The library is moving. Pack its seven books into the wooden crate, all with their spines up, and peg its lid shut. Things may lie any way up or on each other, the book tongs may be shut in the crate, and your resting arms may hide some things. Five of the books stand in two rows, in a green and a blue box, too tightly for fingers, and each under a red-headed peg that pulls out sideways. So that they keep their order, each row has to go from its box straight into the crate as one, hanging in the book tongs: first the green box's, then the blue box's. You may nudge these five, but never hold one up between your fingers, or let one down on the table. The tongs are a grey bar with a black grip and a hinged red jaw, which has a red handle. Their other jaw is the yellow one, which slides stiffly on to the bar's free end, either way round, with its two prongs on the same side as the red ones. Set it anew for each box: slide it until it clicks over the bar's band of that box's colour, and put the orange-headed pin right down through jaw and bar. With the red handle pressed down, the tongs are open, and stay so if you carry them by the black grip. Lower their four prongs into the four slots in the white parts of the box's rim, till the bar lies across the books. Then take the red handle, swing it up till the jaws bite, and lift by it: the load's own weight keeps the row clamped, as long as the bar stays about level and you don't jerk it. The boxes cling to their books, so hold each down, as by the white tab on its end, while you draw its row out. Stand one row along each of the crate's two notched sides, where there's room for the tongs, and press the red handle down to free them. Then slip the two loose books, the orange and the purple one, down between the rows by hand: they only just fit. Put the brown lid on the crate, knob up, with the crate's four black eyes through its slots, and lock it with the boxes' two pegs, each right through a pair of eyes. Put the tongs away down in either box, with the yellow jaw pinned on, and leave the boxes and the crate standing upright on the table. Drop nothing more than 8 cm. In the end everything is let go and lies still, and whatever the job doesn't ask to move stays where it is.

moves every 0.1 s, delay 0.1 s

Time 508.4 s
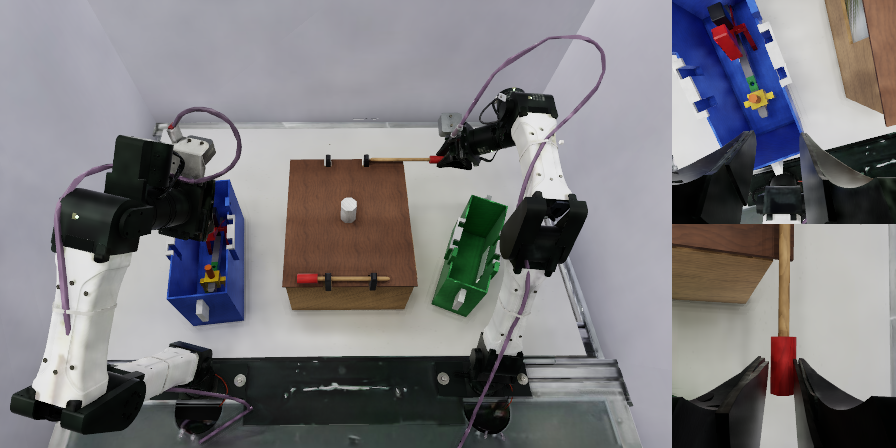C559 R558686405421558520502470595018 L442653345516577561597499475035

R497499499
R497499500499500500490
R497500499
R498500499
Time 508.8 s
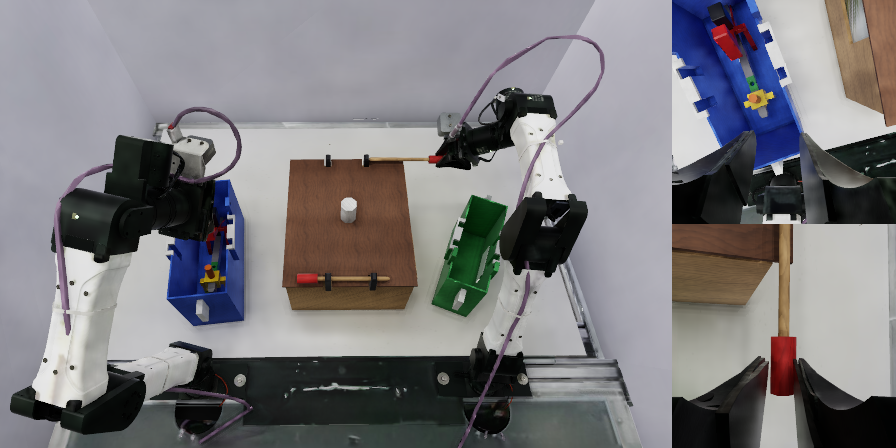C559 R558686405421558520502470595018 L442653345516577561597499475035

hold
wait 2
R498499500
R497500500
R496499500
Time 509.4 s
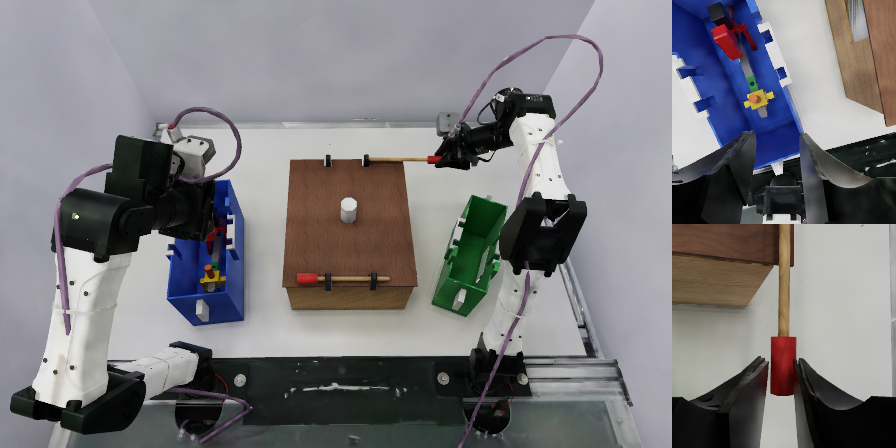C559 R557686405421558519502471596018 L442653345516577561597499475035

R495499500499500499490
R497499501
R498499501
R499498501
